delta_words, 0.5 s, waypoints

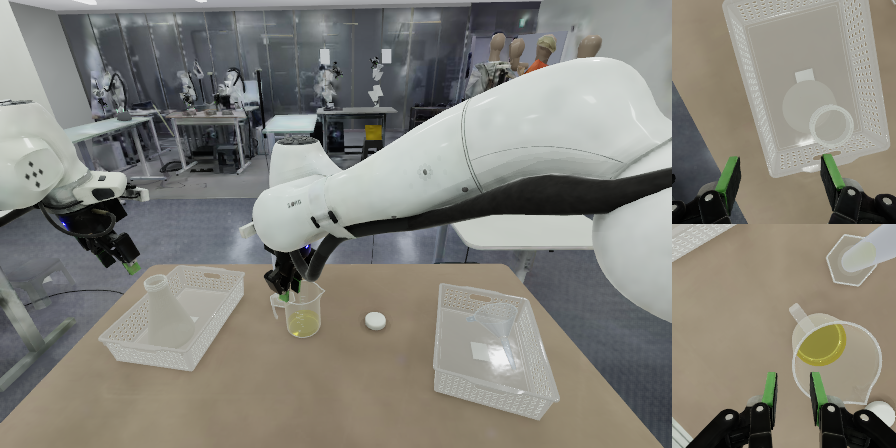R -106 444 556, -13 99 11, 57 -2 82, 28. L -467 379 563, 7 98 19, 93 1 -38, 69. Camera 591, 0 45 90, 100 1 0

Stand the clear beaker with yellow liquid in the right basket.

R left 4 down 45 away 7 ccw 1 close 1 L right 0 close 1
